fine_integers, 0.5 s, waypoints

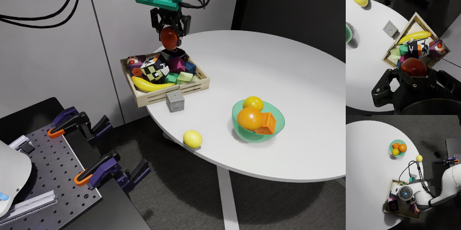R 606 125 181, 2 3 -100, -33 94 2, 72. Camera 162 -397 498, 46 53 -71, 75 -66 1
60553,12521,18100,-5205,30751,408,7213

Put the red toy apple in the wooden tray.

61366,20727,17779,-5394,30912,-15,3167
